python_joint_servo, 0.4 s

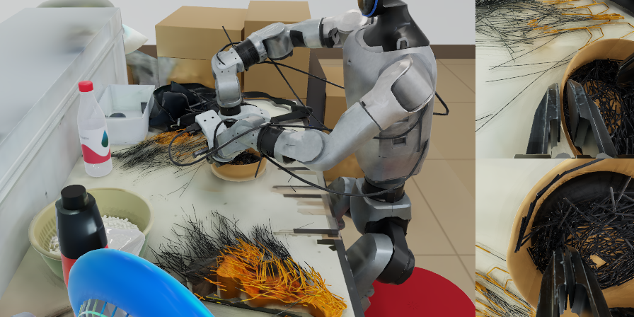R joints -73 -44 79 40 -37 -68 47, 271 -164 25, -11 0 -99, -1 100 0, 1. L joints -57 9 -45 31 -30 39 -26, 334 -114 40, 24 -75 -62, -90 -41 15, 6. Camera 367 914 612, -8 -87 -49, -100 9 0
right.servo_j([-1.273, -0.776, 1.380, 0.691, -0.643, -1.178, 0.815])
right.gripper.move(0.001)
left.servo_j([-1.002, 0.157, -0.783, 0.542, -0.523, 0.685, -0.460])
left.gripper.move(0.006)

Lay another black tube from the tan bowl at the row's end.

right.servo_j([-1.295, -0.821, 1.384, 0.630, -0.553, -1.174, 0.894])
right.gripper.move(0.000)
left.servo_j([-1.001, 0.160, -0.779, 0.541, -0.523, 0.686, -0.455])
left.gripper.move(0.004)
